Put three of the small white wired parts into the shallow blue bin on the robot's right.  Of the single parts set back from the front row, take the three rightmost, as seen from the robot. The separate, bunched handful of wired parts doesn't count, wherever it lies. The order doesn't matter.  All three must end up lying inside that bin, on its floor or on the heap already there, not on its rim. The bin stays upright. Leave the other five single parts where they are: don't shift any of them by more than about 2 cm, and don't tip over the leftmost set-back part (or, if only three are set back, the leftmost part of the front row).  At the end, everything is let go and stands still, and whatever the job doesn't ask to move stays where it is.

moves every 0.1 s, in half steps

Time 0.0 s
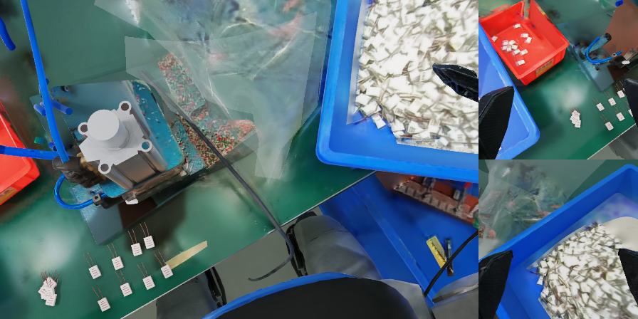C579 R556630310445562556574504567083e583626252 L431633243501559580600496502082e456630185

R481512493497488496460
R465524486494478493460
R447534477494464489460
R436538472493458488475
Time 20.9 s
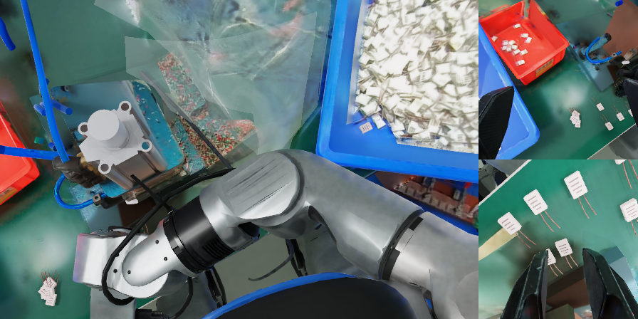C579 R467680255496600507401495510025e509618267 L431633244501559581600496502082e456630185

R499502497
R500502496
R500500496
R500500496
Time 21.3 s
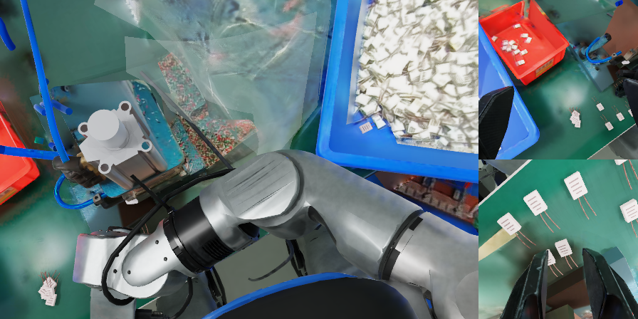C579 R467680255496600507401495510025e509618267 L431633244501559581600496502082e456630185

R500500496
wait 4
R498506499
R498510499
R498512499
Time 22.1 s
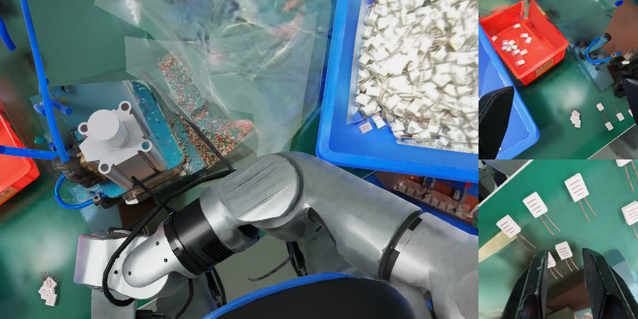C579 R467681255496600507401495509025e509619267 L431633244501559581600496502082e456630185

R499512497
R499510497
R498510499
R498508499
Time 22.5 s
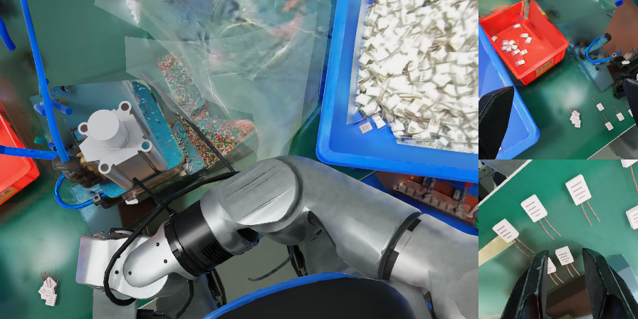C579 R467682255496600508401495509025e509619266 L431633244501559581600496502082e456630185

R499510497
R500500500
R500500500500500500500
R500498500
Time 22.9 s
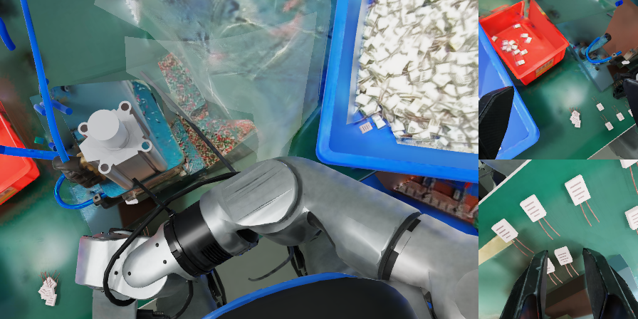C579 R467682255495600508401495509026e509619266 L431633244501559581600496502082e456630185

hold
R500502500
R500504500
R500502500500500500475
R502502501500500500475
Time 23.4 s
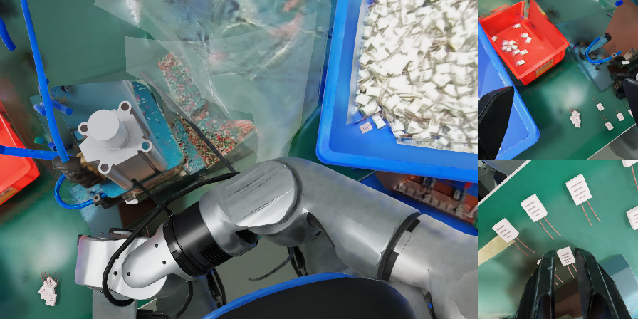C579 R467682255496600508401495509012e509619266 L431633244501559581600496502082e456630185

R500502500500500500487
R500502500500500500490
R500502500500500500490
R502502501500500500490
R502480501
R500456500
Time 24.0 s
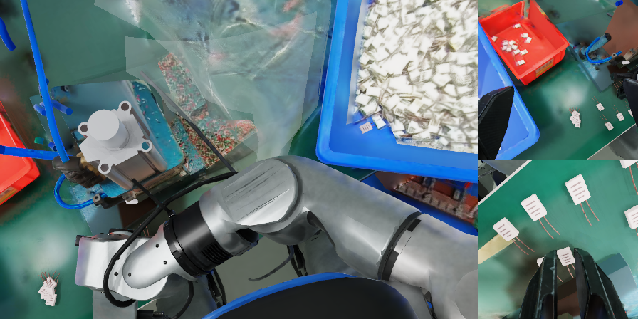C579 R467681255496600509400495508011e509619266 L431633244501559581600496502082e456630185

R499460497
R498478495
R500496496
hold
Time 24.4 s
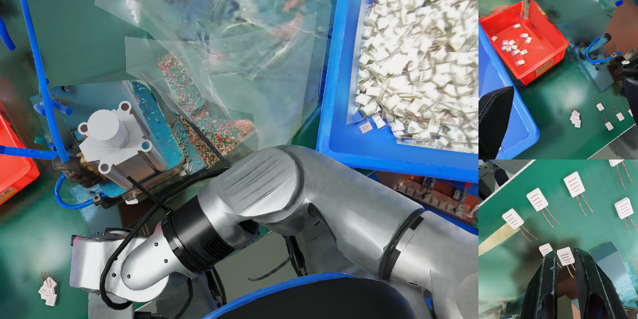C579 R467677255496600508400495508011e509617269 L431633244501559581600496502082e456630185

hold
R523486498489508499490
R549472494481516498490
R570466493474520499490
R574464488471520500490
